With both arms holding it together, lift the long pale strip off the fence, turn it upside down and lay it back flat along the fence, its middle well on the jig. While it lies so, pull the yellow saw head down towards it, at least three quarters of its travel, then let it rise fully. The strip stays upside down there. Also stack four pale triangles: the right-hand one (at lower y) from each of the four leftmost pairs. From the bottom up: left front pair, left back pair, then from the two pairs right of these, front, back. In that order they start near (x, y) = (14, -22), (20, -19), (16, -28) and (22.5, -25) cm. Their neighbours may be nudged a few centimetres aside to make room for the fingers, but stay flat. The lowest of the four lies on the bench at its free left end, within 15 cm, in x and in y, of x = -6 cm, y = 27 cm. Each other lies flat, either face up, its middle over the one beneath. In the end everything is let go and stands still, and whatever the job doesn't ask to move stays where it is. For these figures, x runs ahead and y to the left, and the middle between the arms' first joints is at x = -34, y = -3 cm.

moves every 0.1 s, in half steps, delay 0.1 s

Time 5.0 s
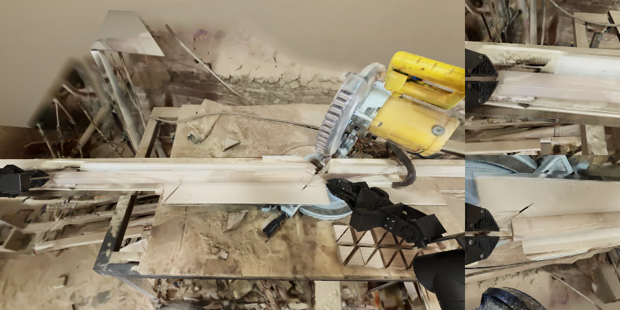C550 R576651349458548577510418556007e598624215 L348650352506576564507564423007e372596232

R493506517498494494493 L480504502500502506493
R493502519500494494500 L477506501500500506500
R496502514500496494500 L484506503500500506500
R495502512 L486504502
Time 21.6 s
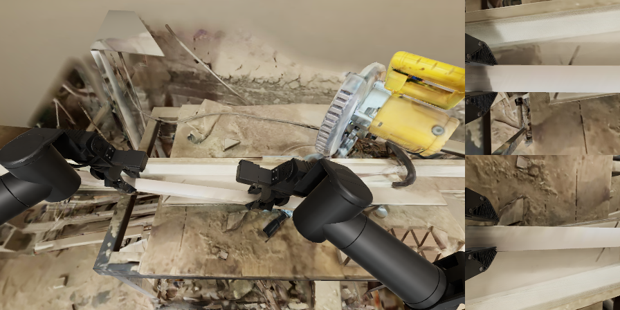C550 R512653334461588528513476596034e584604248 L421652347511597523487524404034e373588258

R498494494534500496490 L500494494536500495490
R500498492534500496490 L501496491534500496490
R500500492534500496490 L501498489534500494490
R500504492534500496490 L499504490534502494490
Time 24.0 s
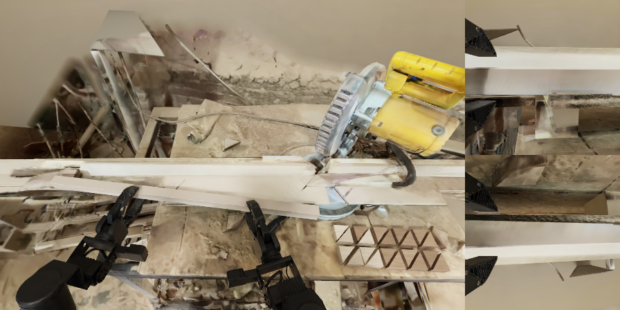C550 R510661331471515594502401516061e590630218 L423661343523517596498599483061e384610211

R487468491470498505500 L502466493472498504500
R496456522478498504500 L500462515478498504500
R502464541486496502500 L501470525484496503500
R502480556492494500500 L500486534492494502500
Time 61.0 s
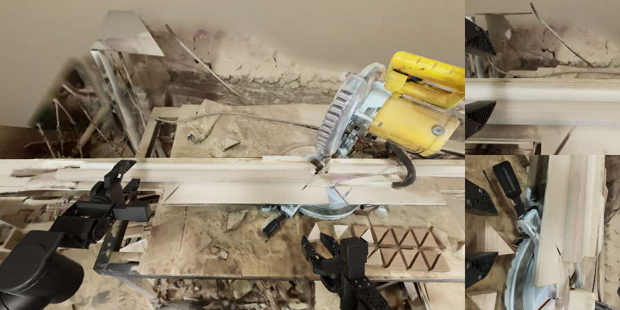C550 R556666309487557581599500516049e576646181 L423641353509540591500592460061e380609220

R426494491500484500490
R429494494502484499490
R429496494502484499490
R429496494500484500490
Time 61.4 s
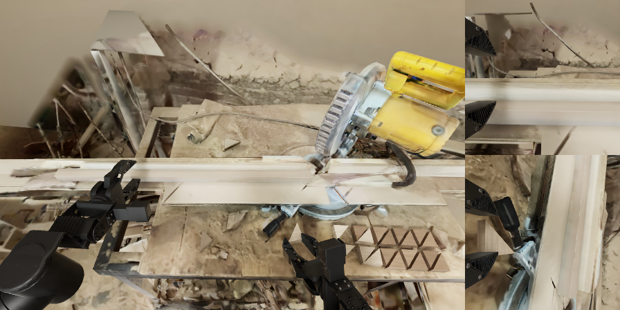C550 R543665308479557579597500526049e575646183 L423641353509540591500592460061e380609220

R429496494500486500490
R429496499500486500490
R426500497500484500490
R429502501500484500490
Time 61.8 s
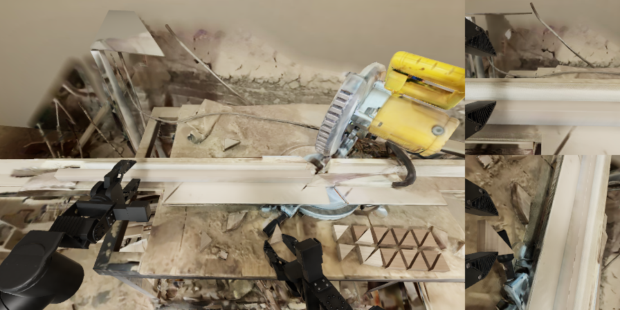C550 R527664307470557576593500537049e574647188 L423641353509540591500592460061e380609220

R429504501500484500490
R430504503500484500490
R428506503500484500490
R428506503500486500490
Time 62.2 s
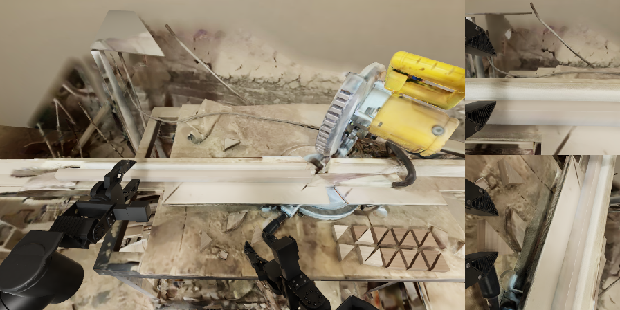C550 R515665307463557573589500545049e572647193 L423641353509540591500592460061e380609220

R428506503500486500490
R430508503500484500490e499496538
R430508503500484500490e502494541
R432508504499486498490
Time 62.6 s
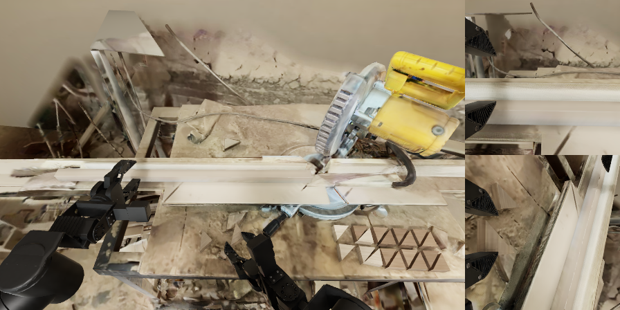C550 R500666308455557569584500554049e570647200 L423641353509540591500592460061e380609220

R428506503500484500490
R430506503502484499490
R432508502499486498490
R434510501500486500490
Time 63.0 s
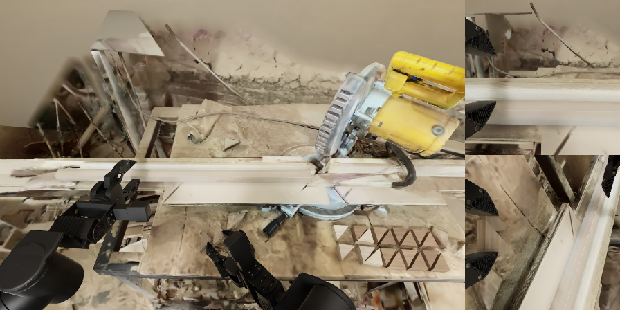C550 R486668309449557564578500563049e568647207 L423641353509540591500592460061e380609220

R439512504500486500490e492490536
R465528500499492498490
R485534500
R497534497
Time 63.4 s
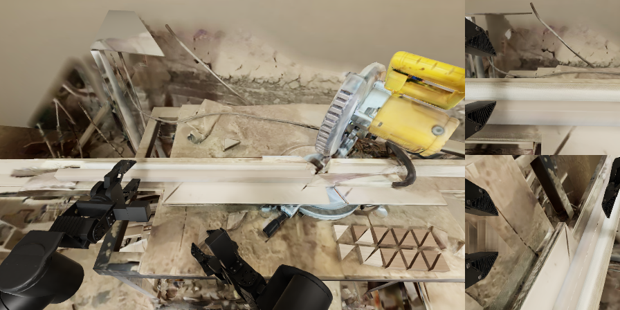C550 R477670310444557561573500568049e566646213 L423641353509540591500592460061e380609220

R501526496
R501514496e511496501
R501510496e511496503
R502504499500498500514
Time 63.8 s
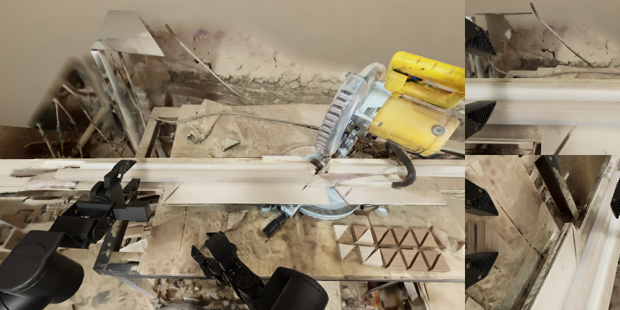C550 R476674309444557560573500568049e567645212 L423641353509540591500592460061e380609220

R502504499500500500510
R507478489499500498508
R513450481
R514426485
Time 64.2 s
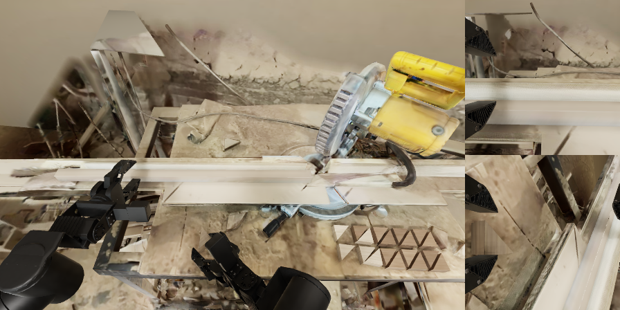C550 R478670307444558559573499569058e568645213 L423641353509540591500592460061e380609220

R517428487
R508456493
R502484499e507496504
Re509496503
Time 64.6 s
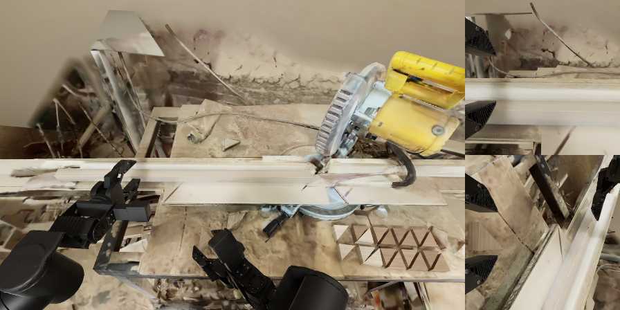C550 R480661305444557560573500569058e568645214 L423641353509540591500592460061e380609220

R502502501
hold
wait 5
R527502494500506500500
R554506486500512500500
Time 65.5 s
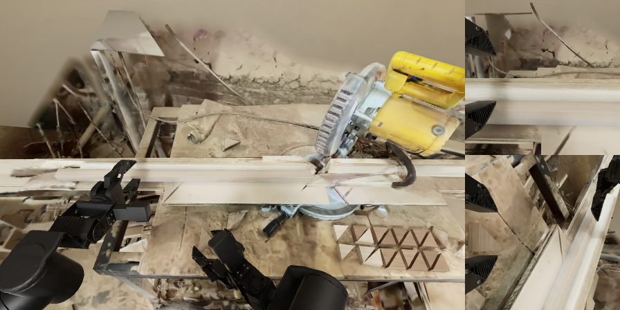C550 R482661305445557561574499568058e570644212 L423641353509540591500592460061e380609220

R567506480499514502500
R564506478499514502500
R567506480500516500500
R564506478500516500500e534494448
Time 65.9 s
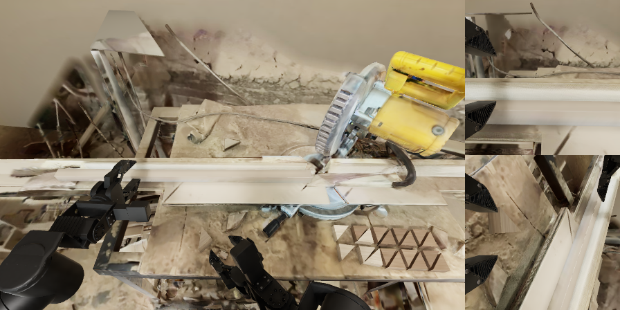C550 R495662302452557566580499559058e576645202 L423641353509540591500592460061e380609220

R564504478498514501500e536490447
R569506481500514500500
R568504482500516500500
R566508478498516501500
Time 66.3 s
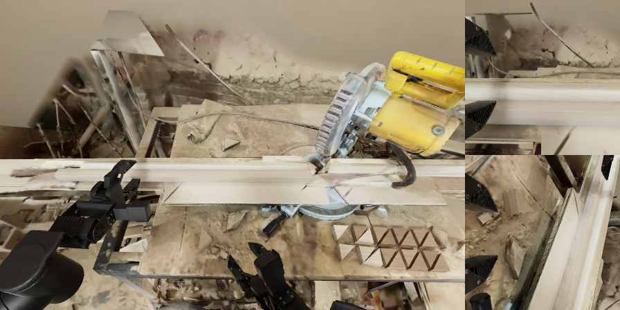C550 R509663298459557571586499550058e582643191 L423641353509540591500592460061e380609220

R564506478500514500500
R566508478500514500500
R567506480500514500500
R567506480498514501500
